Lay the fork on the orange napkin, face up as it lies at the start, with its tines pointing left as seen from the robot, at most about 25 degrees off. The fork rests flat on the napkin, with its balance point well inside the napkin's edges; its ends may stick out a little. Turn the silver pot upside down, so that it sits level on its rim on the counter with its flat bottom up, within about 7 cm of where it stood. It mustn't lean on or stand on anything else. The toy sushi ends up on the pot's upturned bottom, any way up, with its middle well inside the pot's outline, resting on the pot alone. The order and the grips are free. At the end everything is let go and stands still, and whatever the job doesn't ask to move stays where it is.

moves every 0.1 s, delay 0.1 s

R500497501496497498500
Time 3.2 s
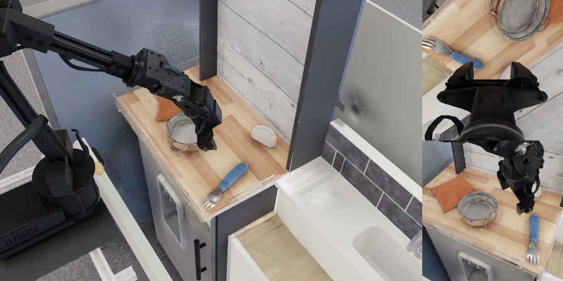C547 R501650393526591533504465593056

R499495502491494498500
R495497504483487497500
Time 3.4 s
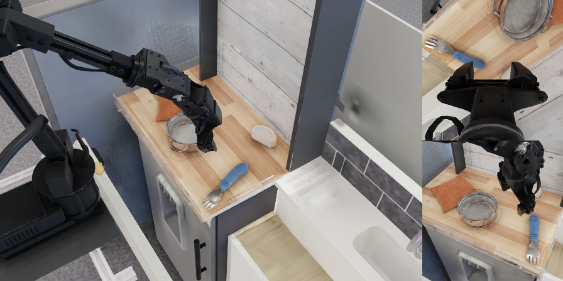C547 R501650392527592528501471596056

R492500507476480497500
R486504511472477500500
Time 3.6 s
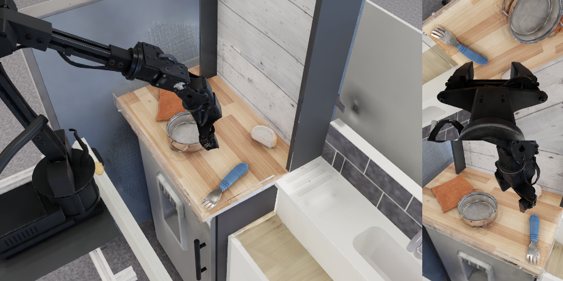C547 R500649392527595515487488598056

R484505513471477502500
R482508515470476505490
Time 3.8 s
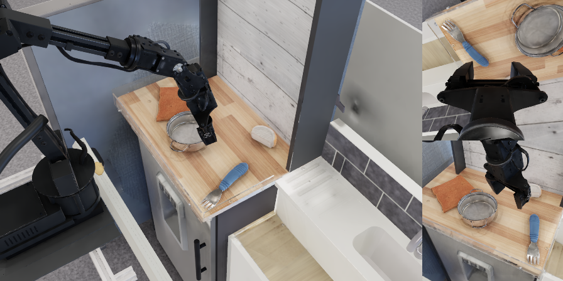C547 R498648394526596500471508595056

R482510515470476508490
R482511514470477511488
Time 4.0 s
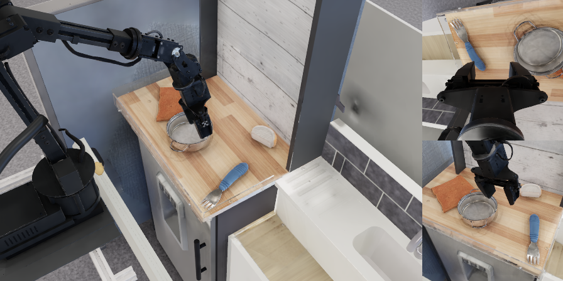C547 R495650397523596483455526585047

R482511514470477512492
R482511514470478514489
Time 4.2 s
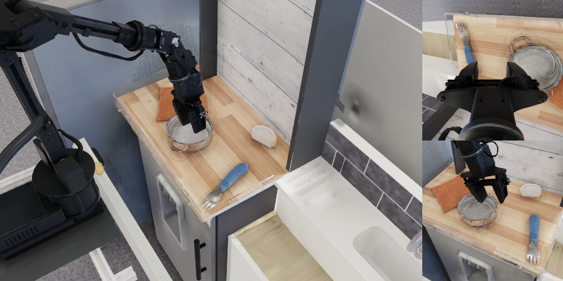C547 R492652400519593467441537571040

R482511514469479516492
R483511513470480518491
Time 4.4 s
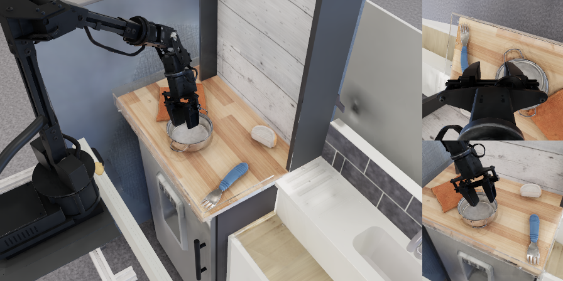C547 R488653403514586451426542552033

R483512512470481520494
R484512511471484522500
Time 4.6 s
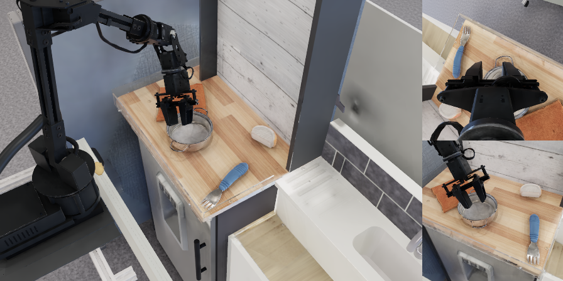C547 R485655406511576436414539532028

R485511511471486524500
R488510509474489524500
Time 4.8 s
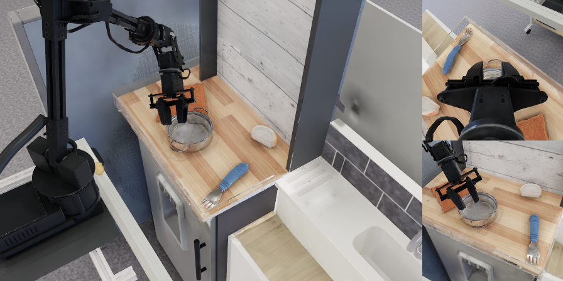C547 R482657408507563423405528515028

R489509507476491523500
R493508503482495517500
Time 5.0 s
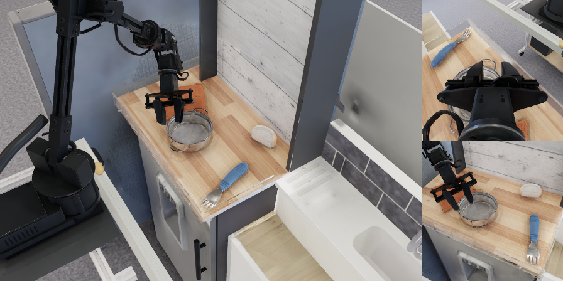C547 R480659410503551414401512504028

R496507501488497511500
R498503499493499505500
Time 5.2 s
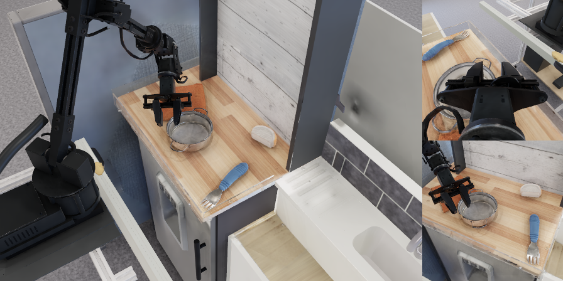C547 R480661410501545411400504500028

R499501499496500501500
hold
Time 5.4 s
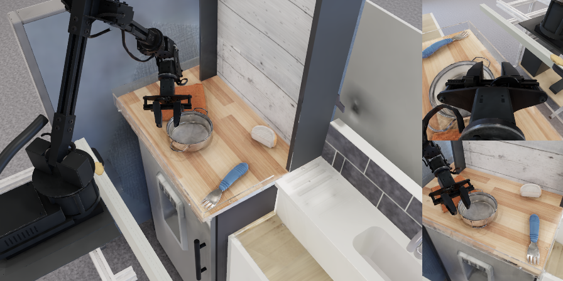C547 R480661410501544410400503500028

hold
hold
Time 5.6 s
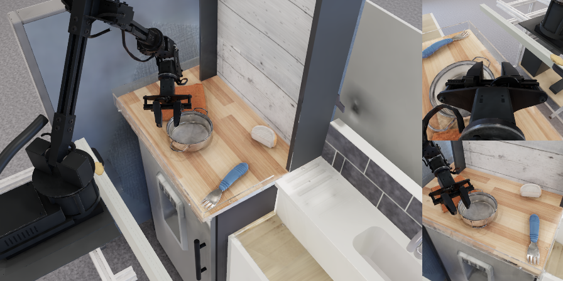C547 R480661410501543410400503500028

hold
hold
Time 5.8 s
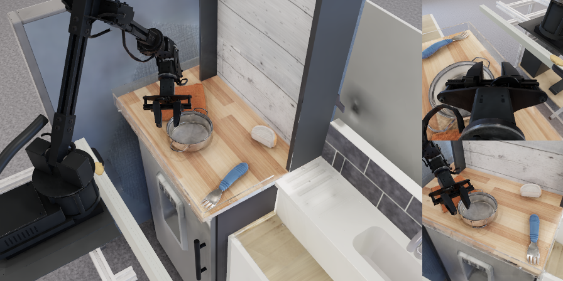C547 R479661410501542409400503500028

hold
hold
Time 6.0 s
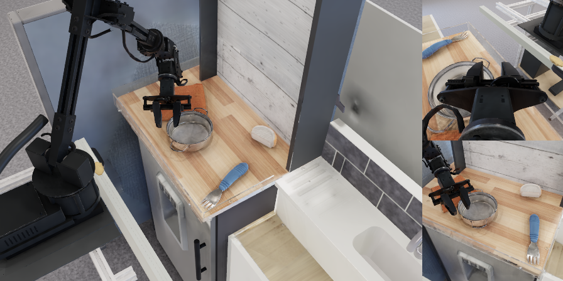C547 R479661410501542409400503500028

hold
R500506500501500499500
R501513501501499498500
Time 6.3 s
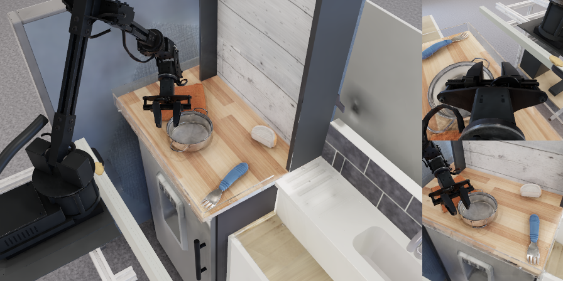C547 R479661410501541409400502500028

R501514501
R501513501
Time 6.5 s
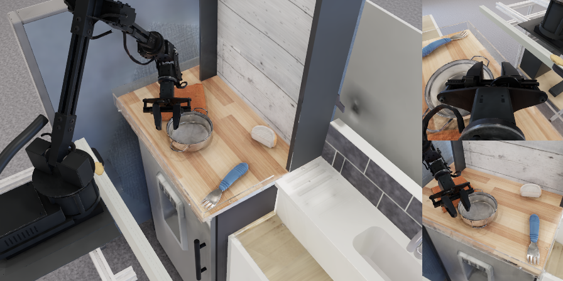C547 R479664410501540409400502500028

R501509500
R501507500
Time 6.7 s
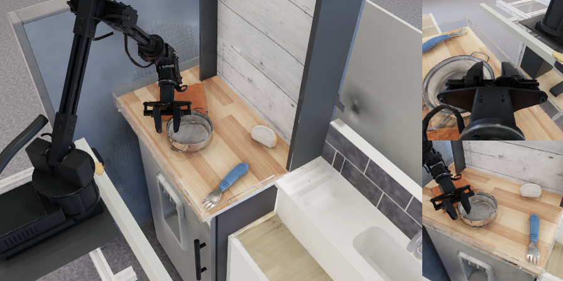C547 R479666410501540409400502500028

R500505501502500499472
R500503501502500499472
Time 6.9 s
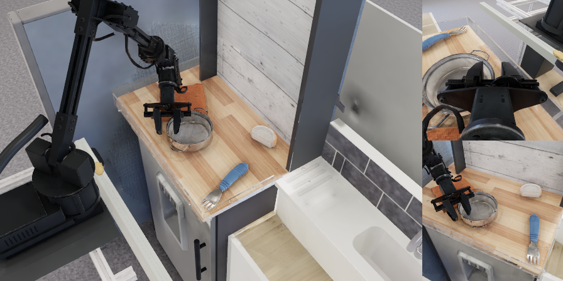C547 R479666410501541409400503500013

R501502501501500500487
R501502501501500500494
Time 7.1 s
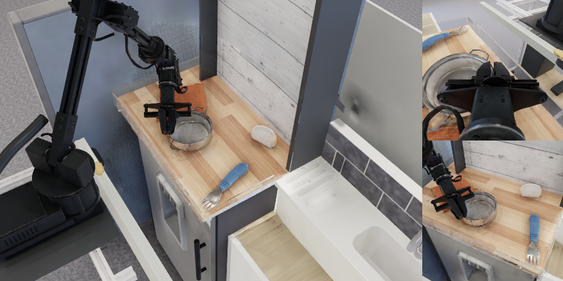C547 R479666410501541409400503500007

R501502500501500500494
R501502500501499500494
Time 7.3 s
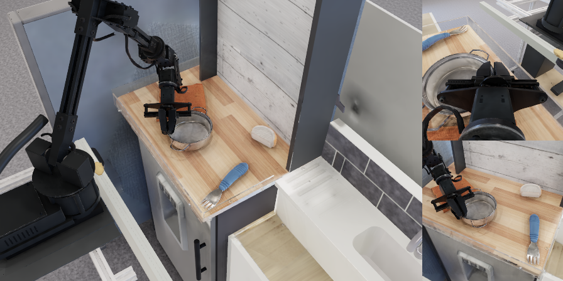C547 R479666410501541409400503500007

R500494500
R500487500
R500478499
R500471500
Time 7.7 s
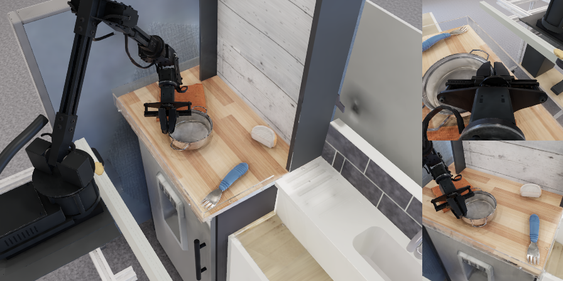C547 R479664411502542409400503500007

R500478499
R500491498
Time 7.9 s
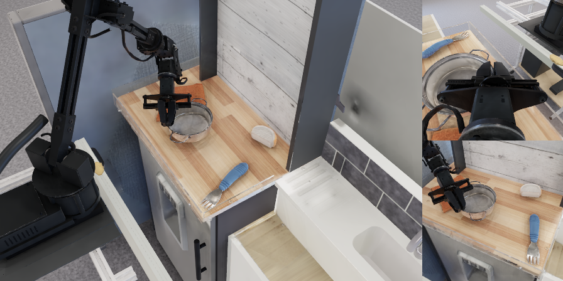C547 R479660411502543410400504500007

R500496498
R500496498
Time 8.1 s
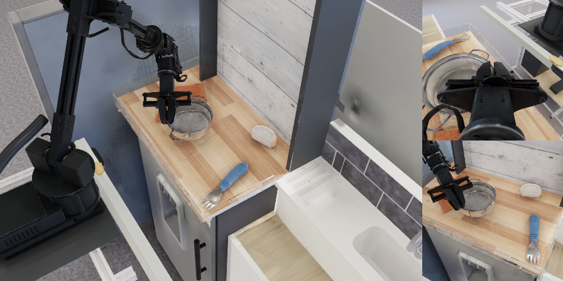C547 R479659411502543410400504500007

R500496498
R500496498
R500497498
R500497499
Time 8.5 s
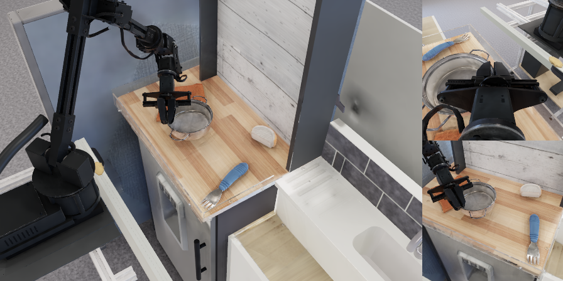C547 R479659411502542409400504500007

hold
hold
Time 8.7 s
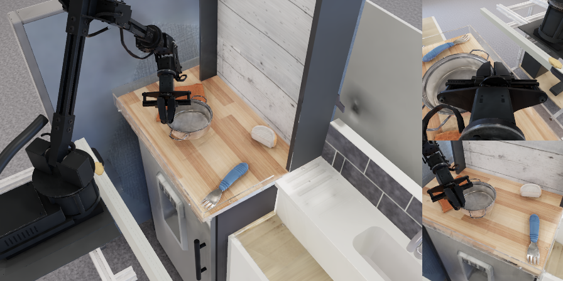C547 R479659411502542409400504500007

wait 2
R500499500500502494494
R501498499500504488494
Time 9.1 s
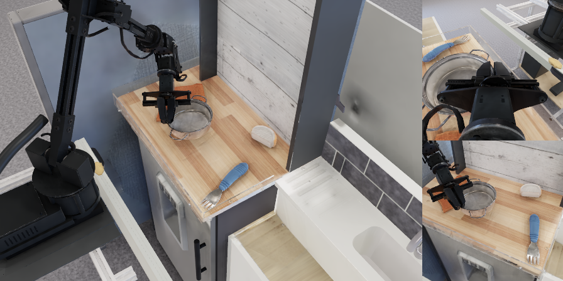C547 R480659411502542409400505500007

R504498499501507477494
R506499499501510469494
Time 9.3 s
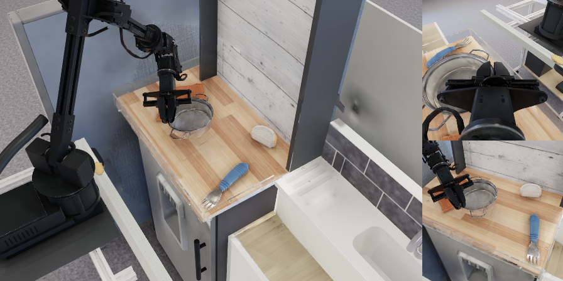C547 R480657410504541409403522506007

R509501499502510466494
R512503500504510464494
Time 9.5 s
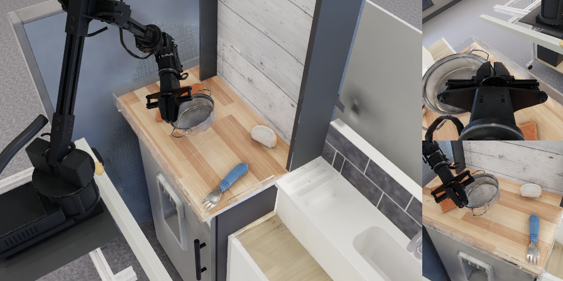C547 R482656410508540409412546513007

R513505500505510465494
R514506500505510465494
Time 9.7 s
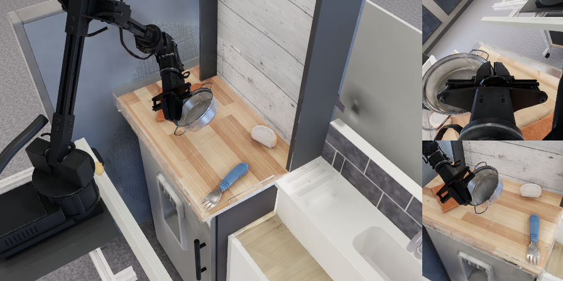C547 R484655410512540409429568520007

R515507499506509464494
R516509499506509465494
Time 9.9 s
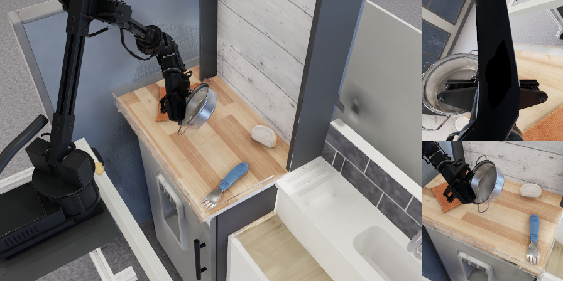C547 R486655409516539409453584527007

R517509499507510465494
R518510499508510463494
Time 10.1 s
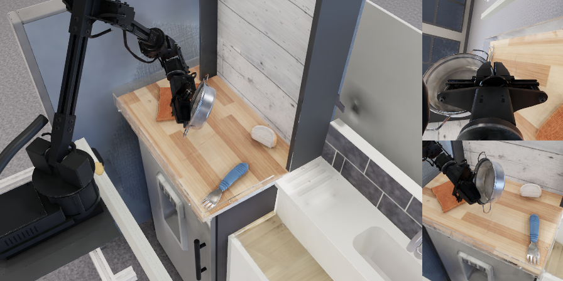C547 R489656408520538410480592534007

R518509499509509464494
R517509499509508466494
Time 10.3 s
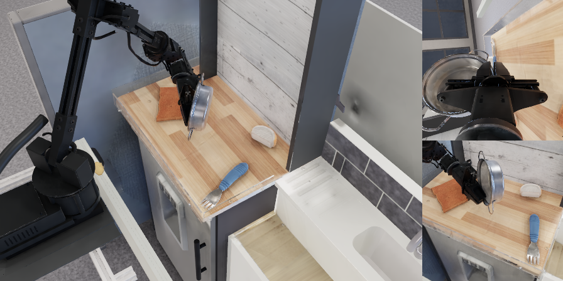C547 R492656408524537410509591540007

R517509499509508466494
R517510499509508466494
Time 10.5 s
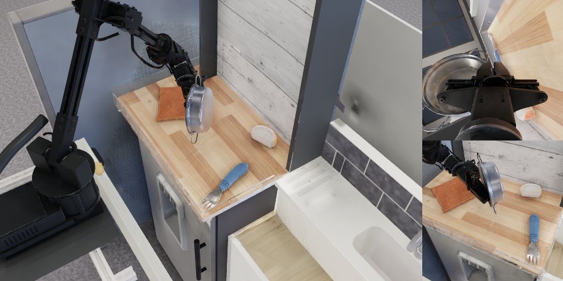C547 R494657407528535411535583544007

R516510499510508466494
R516510499511508466494
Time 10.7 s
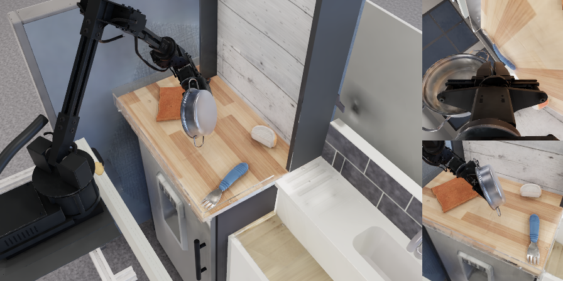C547 R497659407531533411559567546007

R515510500512507466494
R514510499512507466494
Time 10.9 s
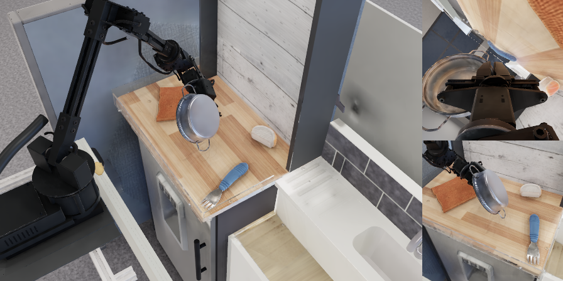C547 R499660407535532412577545546007

R512510499511506468494
R510510499511505471494
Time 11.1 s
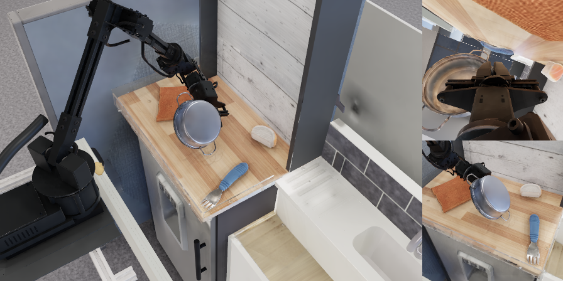C547 R501662407538529412588519544007

R506509500509504479494
R504508501506503487494
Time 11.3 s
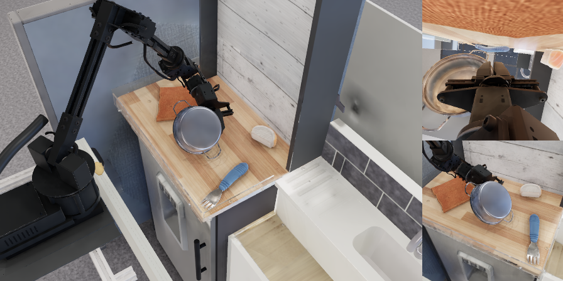C547 R502663406540528413591501542007

R503506501503501494514
R502505500501499499509
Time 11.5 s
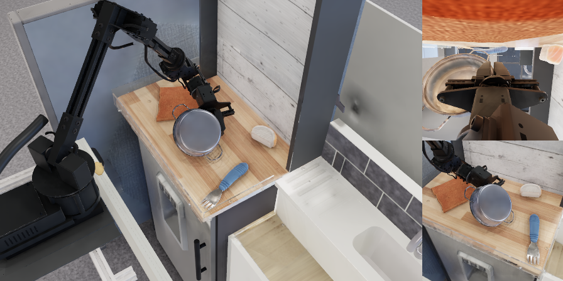C547 R502664407540528413591495541010

R501504500501499500506
R501504500
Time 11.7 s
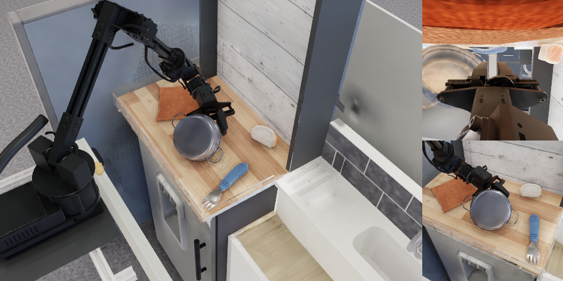C547 R502664407541527413591495541016

R501504501
R501504501
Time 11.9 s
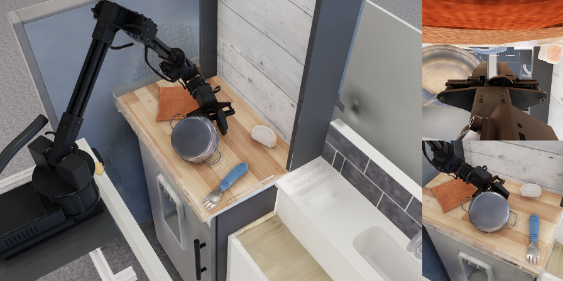C547 R502664407541527413591495541016

R497509505505500503500
R493514510509500505500
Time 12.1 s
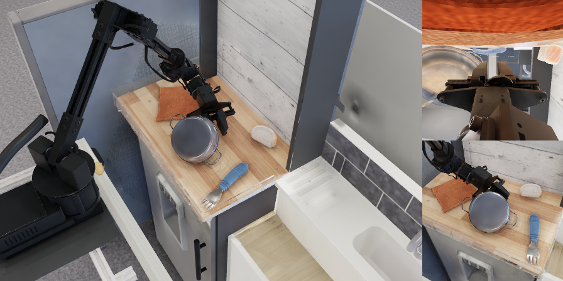C547 R502665407541530414591495542016

R493513512510500505500
R495510512509500504500
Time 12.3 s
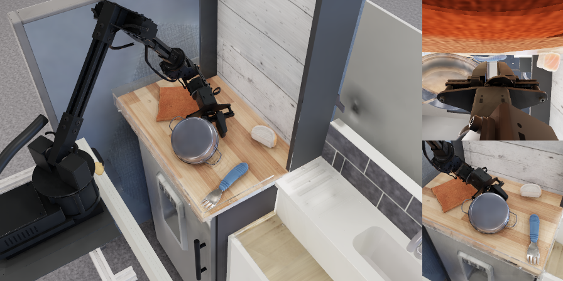C547 R502668408538537416592495540016

R494506513509500504500
R494502515509500504500
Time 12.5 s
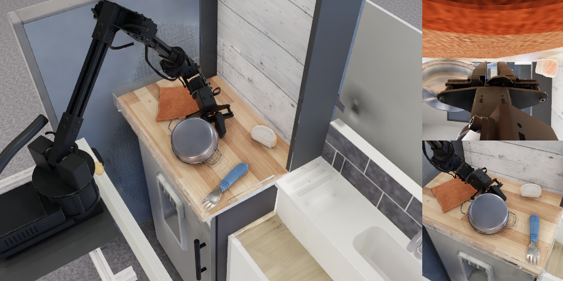C547 R501670410537543417592495538016

R490500526510499504500
R485502536512499505500
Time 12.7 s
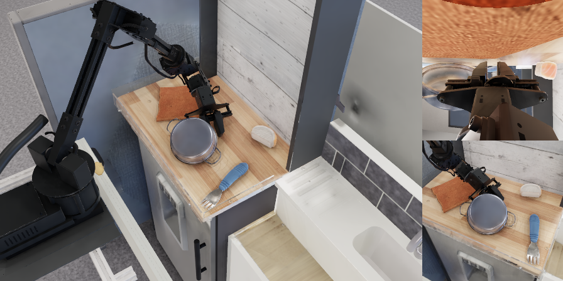C547 R500670413534548419593494536016

R488501527508498503500
R494501512503498501500
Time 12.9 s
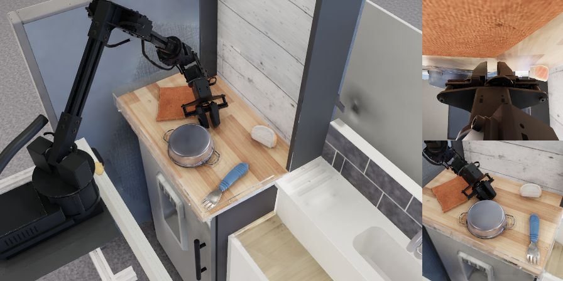C547 R497670420535554424592493538016

R498500504
R499500502
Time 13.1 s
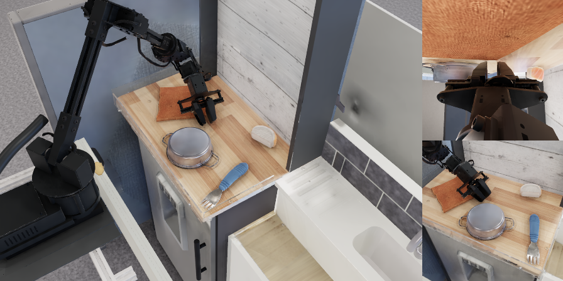C547 R496670421536554424592493539016

hold
R500501502
hold
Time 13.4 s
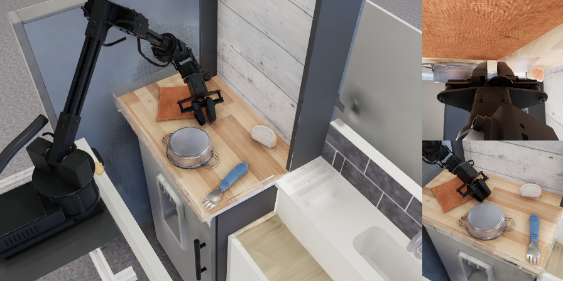C547 R496670421536555424592493539016

hold
hold
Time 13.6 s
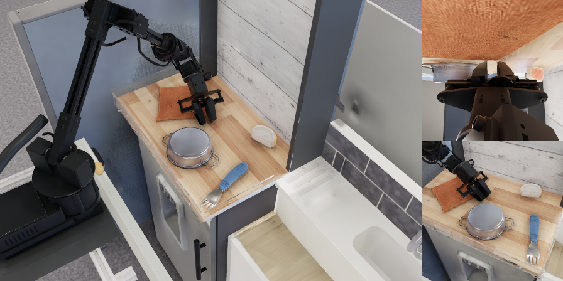C547 R496670421536555425592494539016

hold
R497489502502501500500
R496479504504501499500
R500472493516508494500
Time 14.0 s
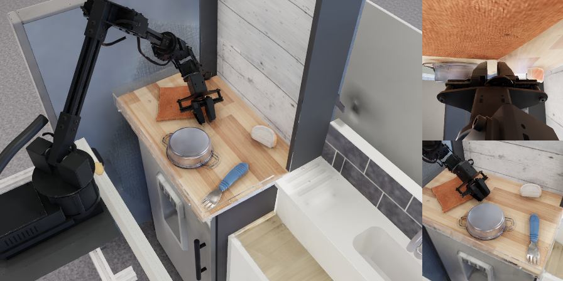C547 R496668422535558426592492538016

R505470480526516491500
R511477466530521492509
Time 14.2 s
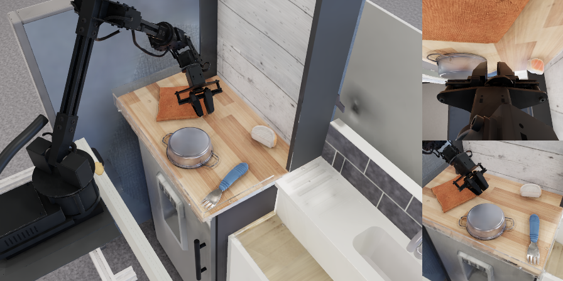C547 R495663420533569435594482528016

R516486456530524493509
R516493450527526495515
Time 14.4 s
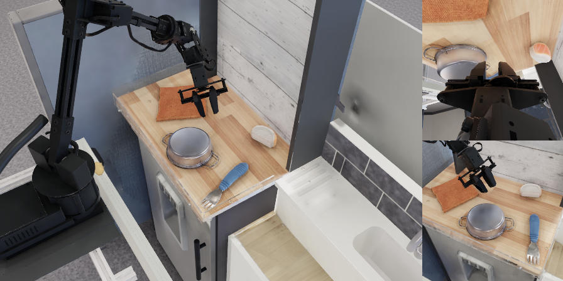C547 R498661413526581448596474508024

R515497450526526497511
R515502450526528499512
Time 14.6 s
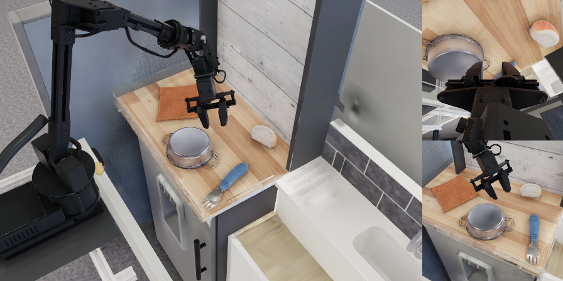C547 R501661405520590461595473486034

R515505449525530501508
R513509454523529504500
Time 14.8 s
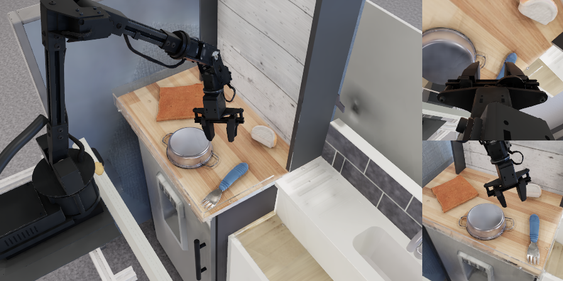C547 R504662398513596477590479461041

R510512459521528506500
R506514472514521505500
